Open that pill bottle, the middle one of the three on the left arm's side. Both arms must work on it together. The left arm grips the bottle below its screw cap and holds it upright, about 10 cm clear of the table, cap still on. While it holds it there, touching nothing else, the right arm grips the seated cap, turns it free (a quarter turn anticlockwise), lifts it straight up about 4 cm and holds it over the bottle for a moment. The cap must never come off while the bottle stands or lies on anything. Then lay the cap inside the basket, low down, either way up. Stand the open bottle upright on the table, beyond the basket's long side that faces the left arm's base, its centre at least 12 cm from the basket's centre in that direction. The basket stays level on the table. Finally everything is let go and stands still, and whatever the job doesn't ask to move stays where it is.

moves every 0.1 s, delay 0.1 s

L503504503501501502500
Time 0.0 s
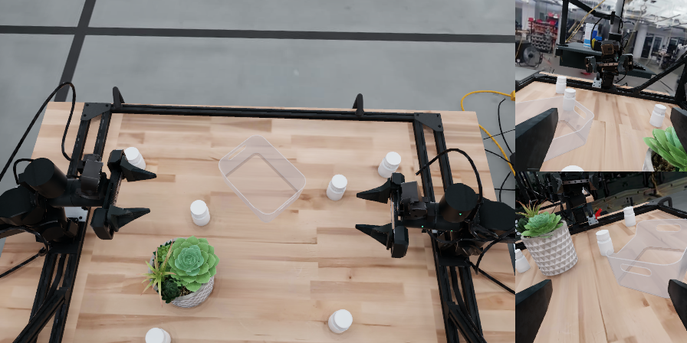C563 R556712337402516514518526595080 L450697341600497500499483401080

L505509506502503503500
L508515510504506506500
L510520511505508509500
L512525513507511513500
L513528514509513516500
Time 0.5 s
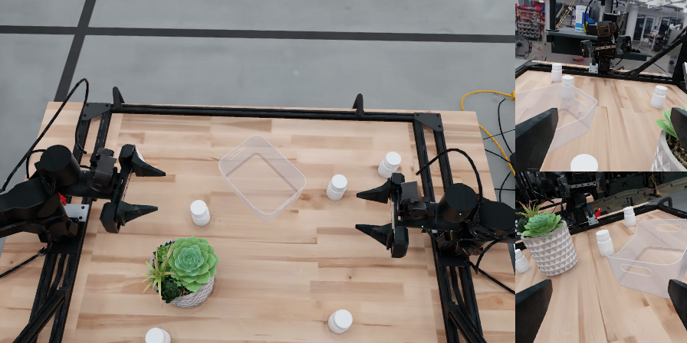C563 R556712337402516514518526595080 L454704345599508491492489401080

L512530515510514517500
L511532513509515517500
L508530510508513514500
L506528507507510512500
L504523505504506509500
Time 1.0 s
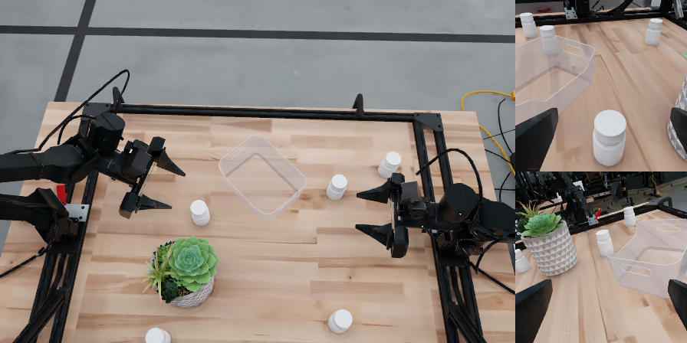C563 R556712337402516514518526595080 L459719351589537472471499404080

L502519503503505506500
L501511501501503503500
L500504501
hold
hold
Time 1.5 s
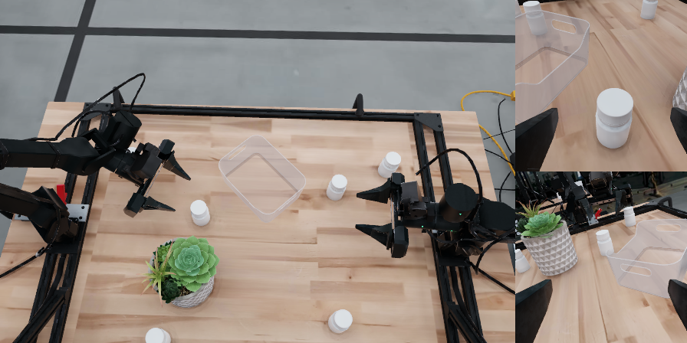C563 R556712337402516514518526595080 L460725352584545469465500406080

hold
hold
L503506498500500499486
L505512497500500498486
L508518496499500497491
L509523495498500496500
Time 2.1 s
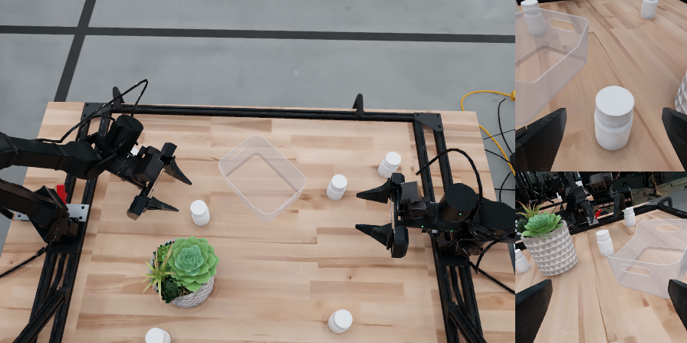C563 R556712337402516514518526595080 L461729352585543468465500406068

L510523495498500495500
L510521495498499495500
L511521495498500495500
L512521495499500495500
L512519495499500496500
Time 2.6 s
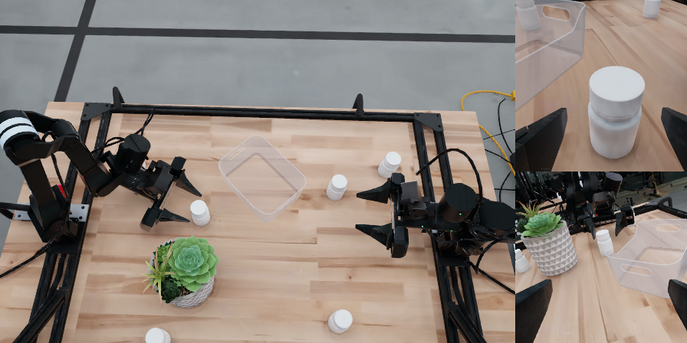C563 R556712337402516514518526595080 L467740349588535467465499406067

L511517495
L509512497
L507509498
L504505499
L502501500
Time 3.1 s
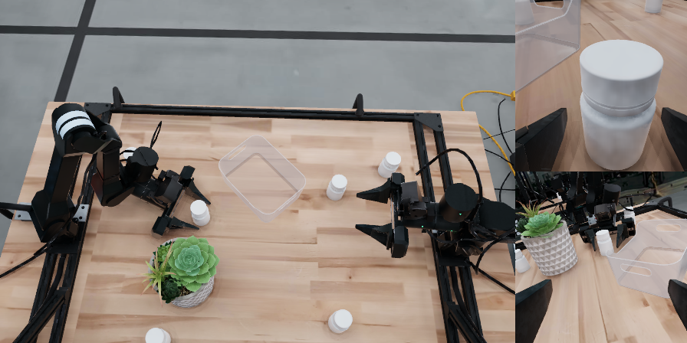C563 R556712337402516514518526595080 L471747347589533467465500406067

hold
hold
hold
hold
L500500500500500499460
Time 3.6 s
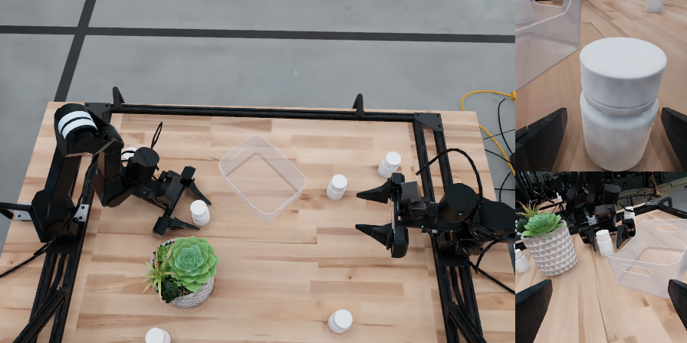C563 R556712337402516514518526595080 L471747347589533467465499406067

L500500500500500499460
L500500500500500500460
L499501500500500501460
L500500500500500500460
L500500500500500500460
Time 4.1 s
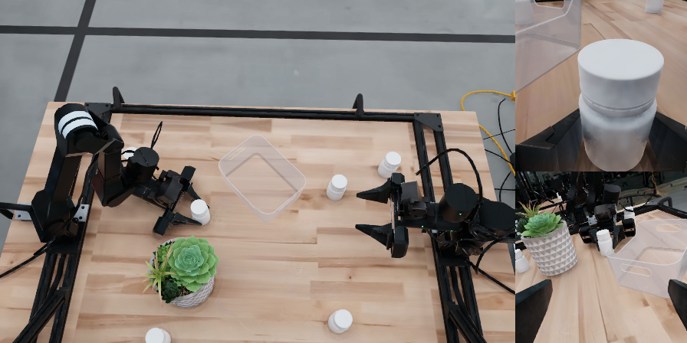C563 R556712337402516514518526595080 L471747347589532467465500406042

R496498501500501499500 L500492500
R492497503499503498500 L500482500
R486494505498505495500 L500469500
R482492506498507494500 L499460500
R478490507497509492500 L499457499
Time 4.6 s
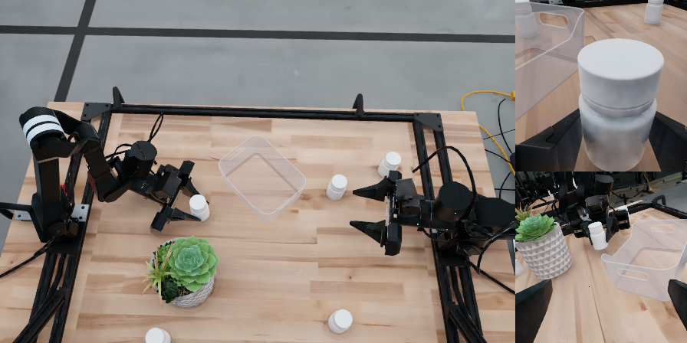C563 R552710339404520519524526593080 L471738347589532467465500406042

R477490508496511491500 L500457500
R482492507497509492500 L500466500
R488496505498506494500 L500475500
R494498503499503497500 L499487500
R498500500 L500496500
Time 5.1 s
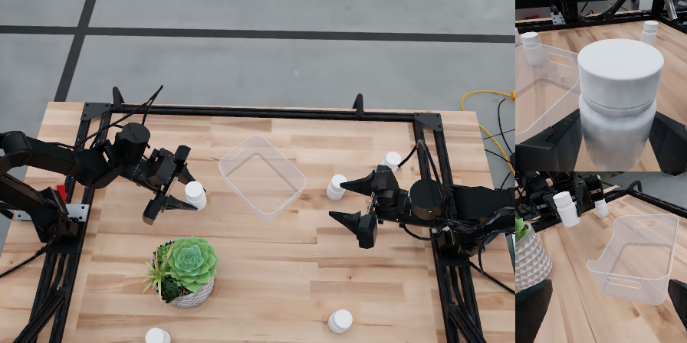C563 R543707342411534530540526588080 L471721347589533467465499406042

hold
hold
hold
hold
R494498502500502498500 L504499502
R487496505499504496500 L509498505
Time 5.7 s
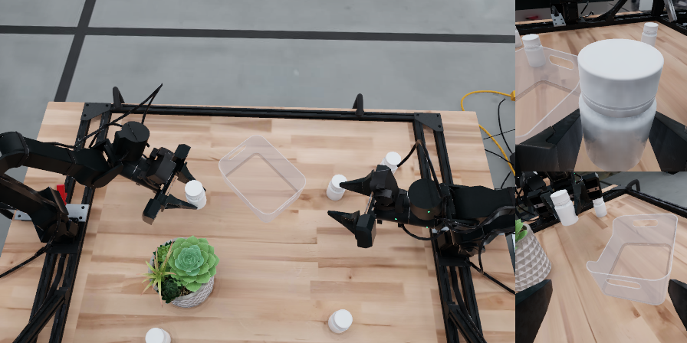C563 R543707342412535531541526587080 L472721347589533467465499406042

R480491507497508493500 L518497509
R476491509496511490500 L523498511
R474490510495514488500 L529498514500499500490
R473490510495516486500 L533498516
R473490510494516486500 L535498517
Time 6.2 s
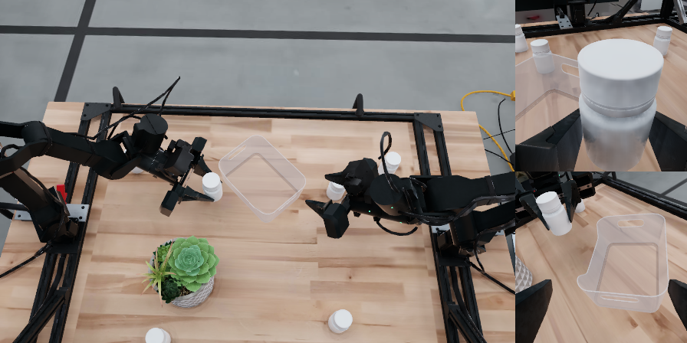C563 R532702346425550543560522577080 L482720353589533468466499406042

R474492511494516486500 L535499517500499499490
R474492511495516486500 L534500517
R475493511495517485500 L534500517500499500490
R474494512494516486500 L530500515
R473495513494516486500 L525502512
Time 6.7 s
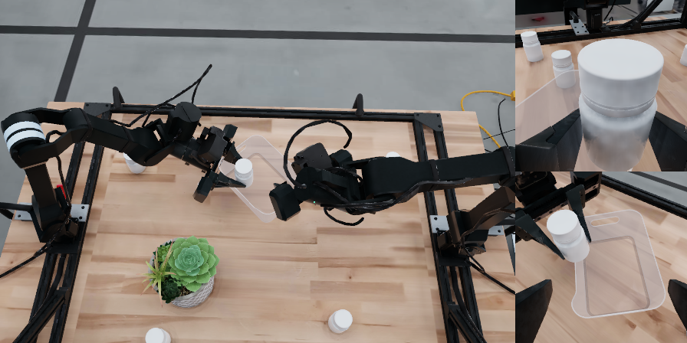C563 R518698352455570555583510554080 L500720361589532469467500405042

R476498513496513488500 L517502508
R480501512497510491500 L512500506
R486505510498506494500 L506501503
R491507509498505496500 L502500501
R496506505499503498500
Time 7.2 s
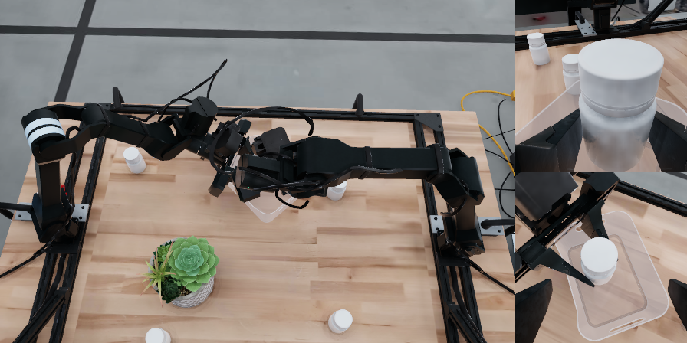C563 R508698358478579557593498538080 L506721364589533469467499405042

R499502501
hold
hold
hold
hold
R498503502500500500474
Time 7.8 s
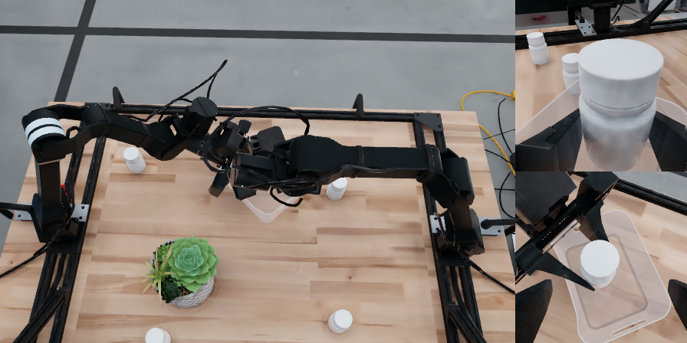C563 R508699359480580557593497536080 L506721364589533469467499405042

R496506504500500500474
R494511507500499499484
R493514509
R492517511
R492519513
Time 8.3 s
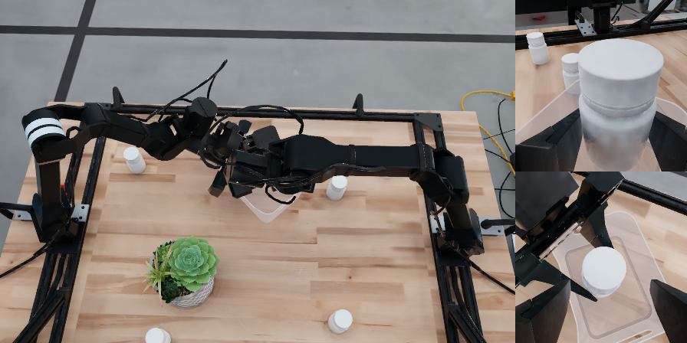C563 R505704362480580557593497536055 L506721364589533469467499405042

R493516511
R495514509
R497510506
R498507504
R499502502
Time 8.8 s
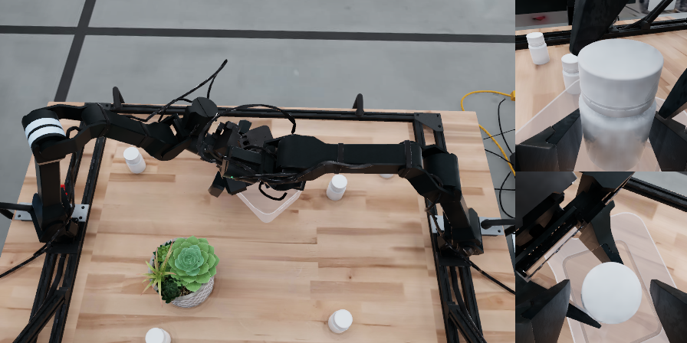C563 R503711367480580557593497536055 L506721364589533469467499405042

hold
hold
hold
R500500500499500500460
R500500500499500500460
R500500500500500500460
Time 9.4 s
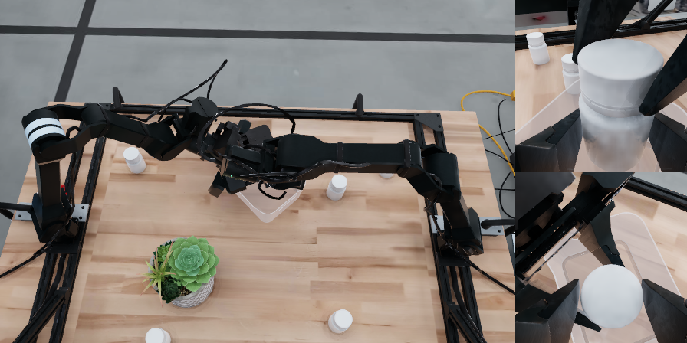C563 R503711367480580556593497537040 L506721364589533469467499405042

R500500500500500501464
R500501500500500500464
R500500500500500500464
R499500500500496500490
R499500500500491500490
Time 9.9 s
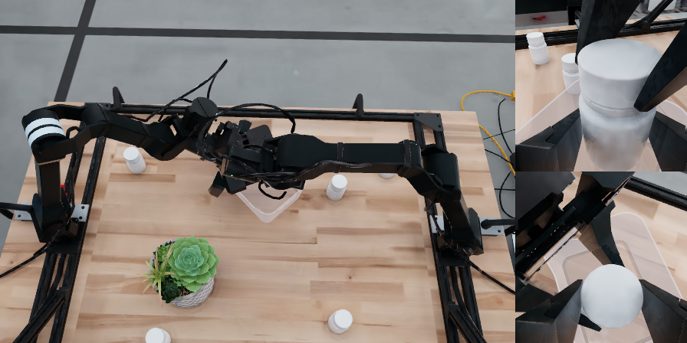C563 R503711367480580556593497537037 L506721364589533469468499405042

R500500500500483500490
R499500499500478500490
R499500499500476500490
R499501499500477500490
R499501498500476500490
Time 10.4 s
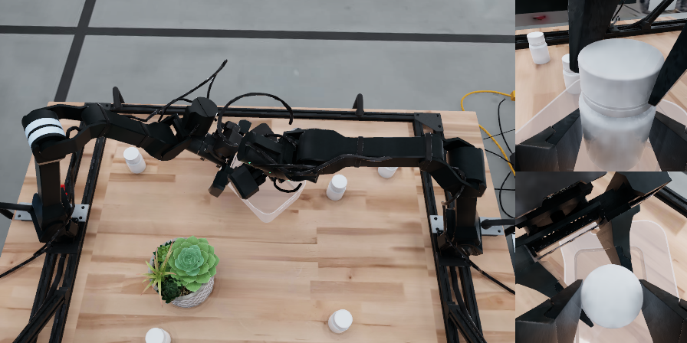C563 R502711367463581546576498565037 L506721364589533469468499405042

R500501499500476500490
R500501499500476500490
R500501498500476500490
R500501499500477500490
R500500498500477500490
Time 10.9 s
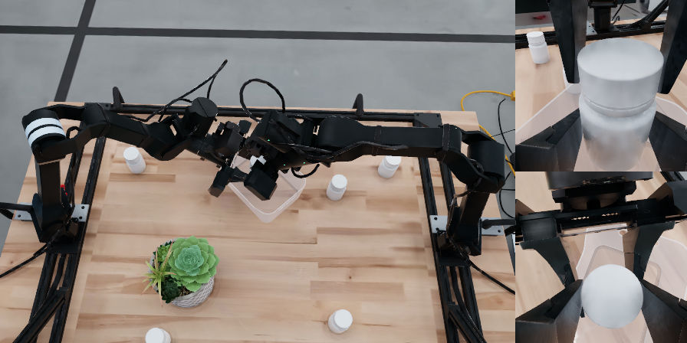C563 R502711366447581526544500590037 L506721364589533469468499405042

R500501499500476500490
R500501498500476499490
R501500498500476500490
R501501498499477500490
R500500499499477500490
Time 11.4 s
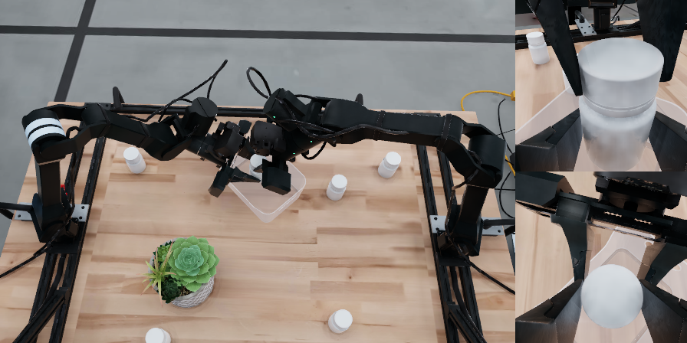C563 R502711365441581502504501600037 L506721364589533469468499405042

R500500499500477500490
R501500498500476500490
R501498498500476500490
R501498499500480500490
R501499499500484499490
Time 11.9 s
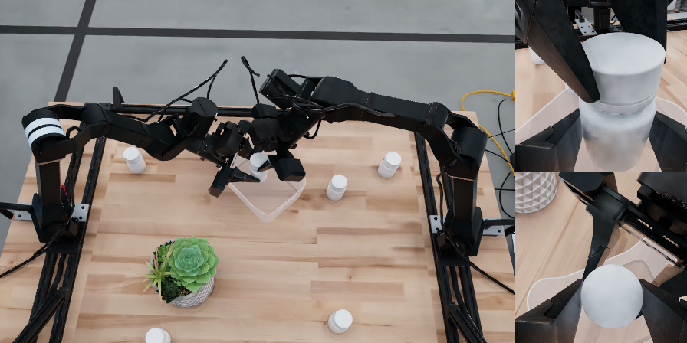C563 R502710365445580477464502593037 L506721364589533469468499405042

R500495499500492500490
R500492500
R500488500
R500483500
R500483500
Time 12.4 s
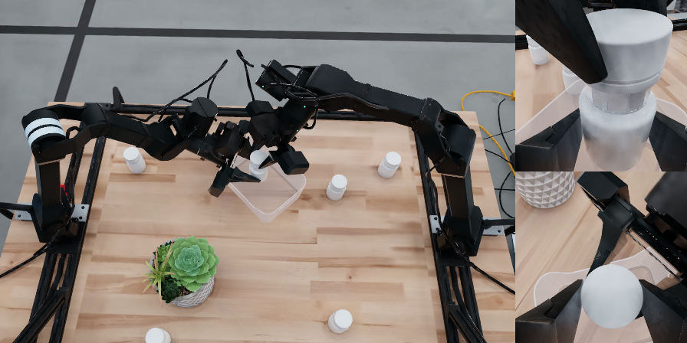C563 R502706365448580471455503589037 L506721364589533469467499405042

R500484500
R500488500
R500491500
R500496500
hold
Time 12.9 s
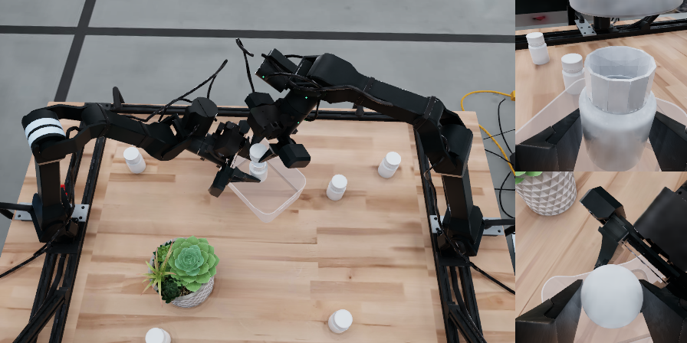C563 R502700365448580471455503589037 L506721364589533469467499405042

hold
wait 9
R503501499 L491500496
R505502499 L482500491
R507510500501500497490 L468500485
R507517501502500495490 L458500480
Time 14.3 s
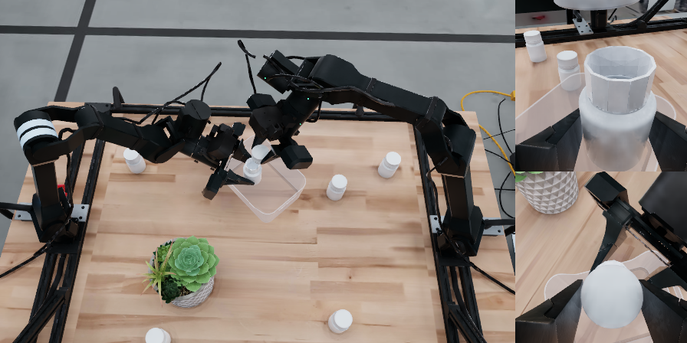C563 R504701364449581471455503589037 L501721362589533469468499405042

R506526502504500491490 L446502475
R504531502506501488490 L440504471500502500490
R501535503509501485490 L446521474
R501537504510500482490 L455536478500502500490
R501541504510500480490 L475541488
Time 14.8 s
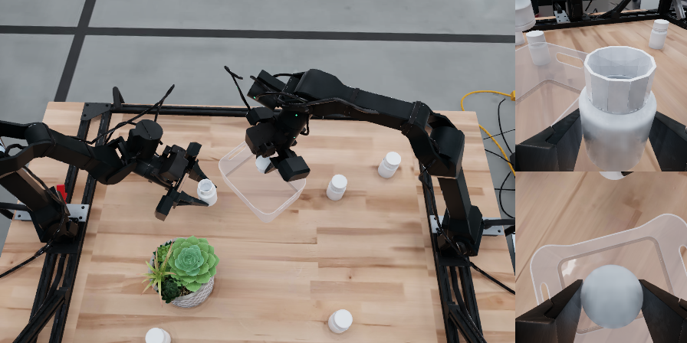C563 R506715365466592480455503589037 L475726350589533467466499406042

R501545504511501479490 L490540495
R501546503510501481490 L499529500
R501546503509501484490 L499521500
R500540502504501491490 L499511500
R499534502502500497490 L500503500
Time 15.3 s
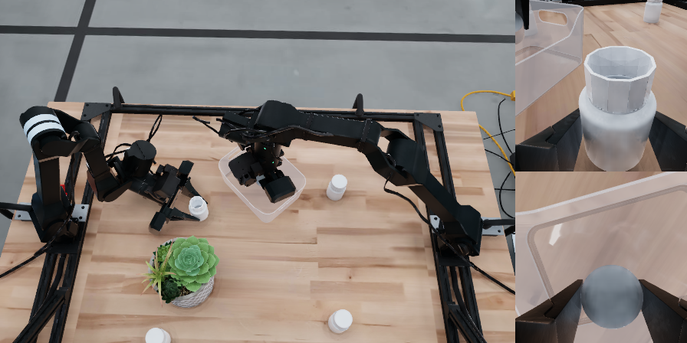C563 R507737366497600496456502590037 L471741348589532467465499406042

R499522501
R500514501
R500506500
R500502500
hold
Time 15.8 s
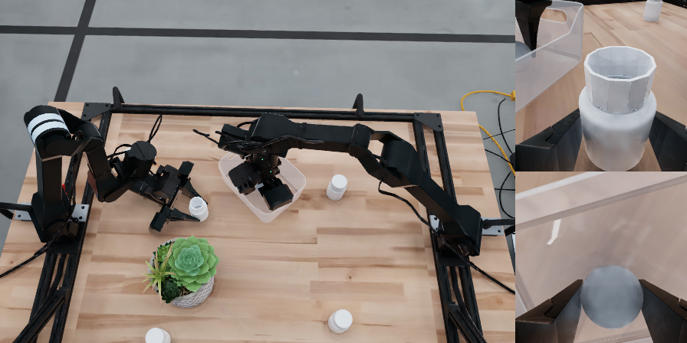C563 R507746367498600497456502590037 L471741347588533467465499406042

hold
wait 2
R501501500499500500518
R500500500499500501518
R500500500500500500516
hold
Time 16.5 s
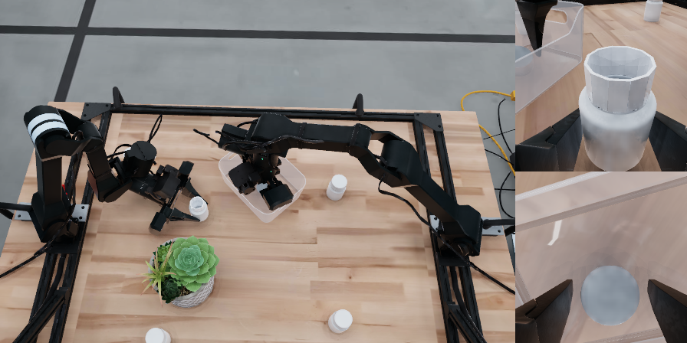C563 R507746367498600496456503590052 L471741348589533467465499406042

hold
hold
hold
R501492500499502502500 L499502499
R500483500499504503500 L500503500
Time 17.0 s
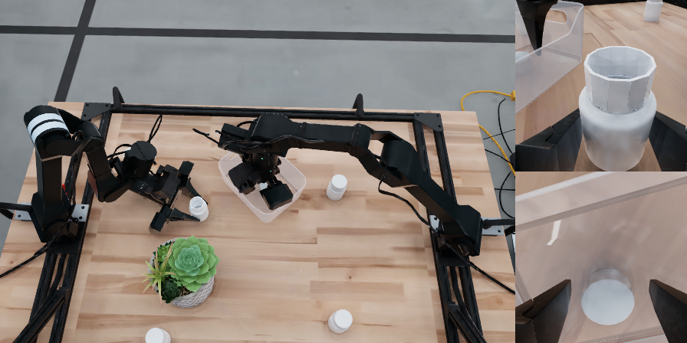C563 R507746367497600496456502590053 L471741348589532467465499406042

R502469499498509507500 L500506500
R504459498498512509500 L500508500
R509455496497515512500 L500508500
R513455496497517513500 L500508501
R522459493496518514500 L500507501
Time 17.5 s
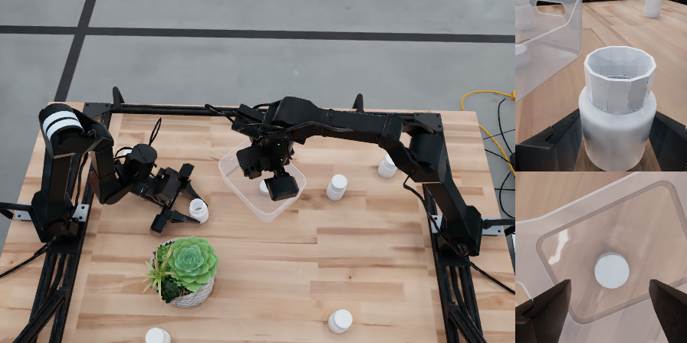C563 R509728366482598495473500596053 L470744347589532467465499406042

R529461490497517514500 L500506501
R532471489497514511500 L500504500
R533479489498510508500 L500503500
R526488491499505504500
R519493493
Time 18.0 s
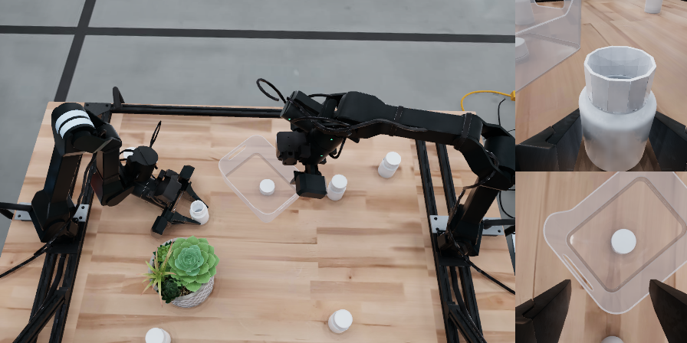C563 R523713361463593498498501600053 L470746347589532467465499406042

R509498497
R504500499
hold
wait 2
L501500501500500500531
L500500500500501500531
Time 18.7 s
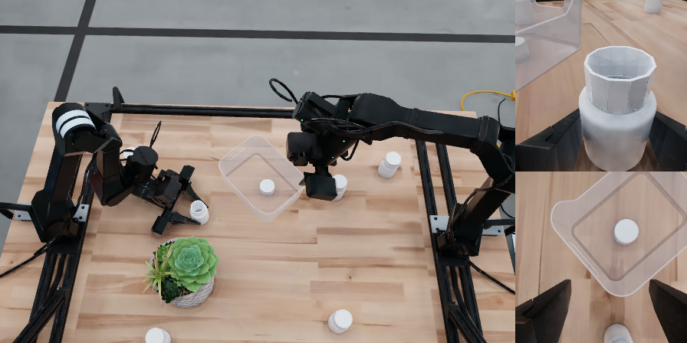C563 R527712360462593498498501600053 L471746347589533467465499406043

L500501500500500500527
L500500500500500499509
hold
hold
hold
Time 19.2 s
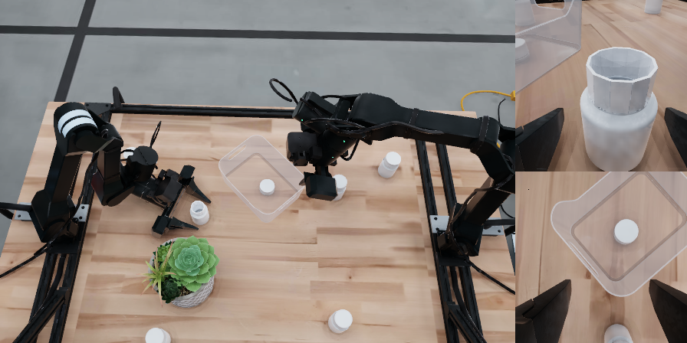C563 R527712360462593498498501600053 L471747348589532467465500406072

L496494501
L492489503
L488483504500500502500
L488479504501500503500
L487476504502500504500
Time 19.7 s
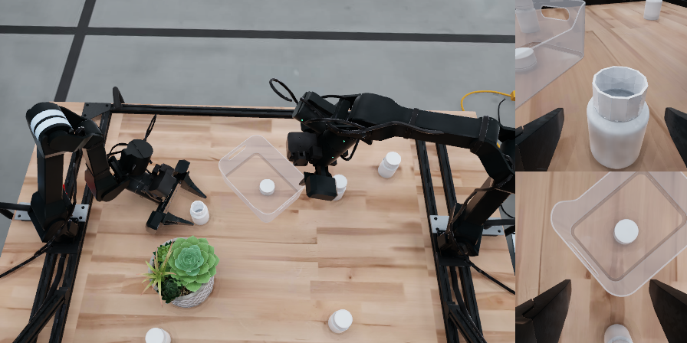C563 R527712360462593498498501600053 L467741349588533467465499406072

L488474504502500505500
L488472504502500505500
L488471504502500505500
L490473504502500504500
L491475504501500504500
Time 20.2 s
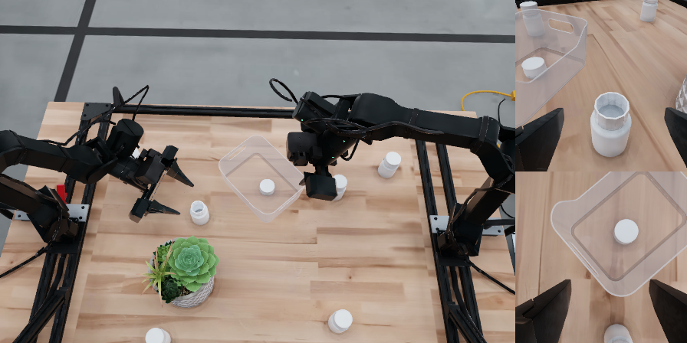C563 R527712360462593498498501600053 L461728351585542468465499406072

L494481503
L496486502501500501500
L498492501
L499497500
hold
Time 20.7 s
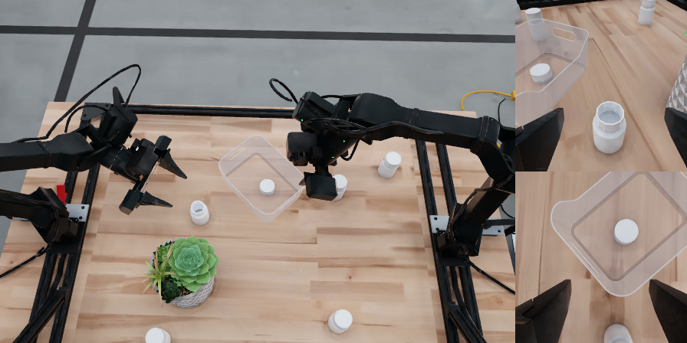C563 R527712360462593498498501600053 L459720352584545468465499406072

hold
hold
hold
hold
hold
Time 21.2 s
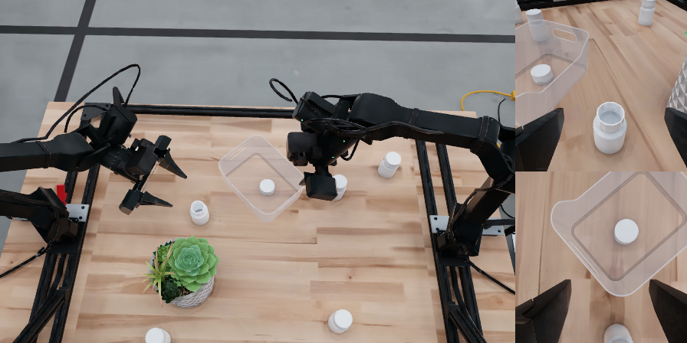C563 R527712360462593498498501600053 L459720352584544469465500406072

hold
hold
hold
hold
hold
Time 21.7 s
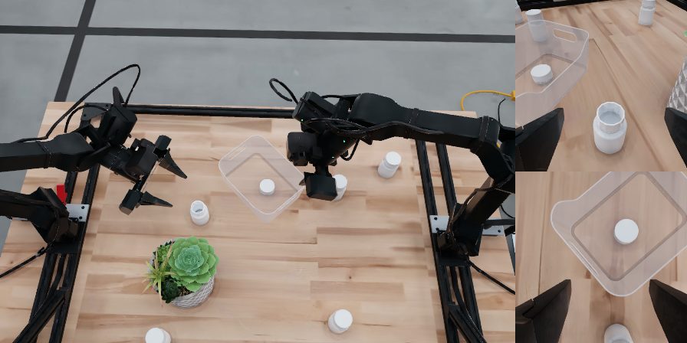C563 R527712360462593498498501600053 L459720352584544469465500406072

hold
hold
hold
hold
hold
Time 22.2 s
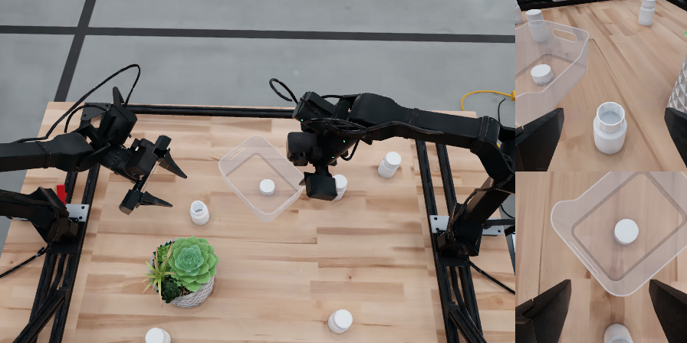C563 R527712360462593498498501600053 L459720352584544469465500406072

done
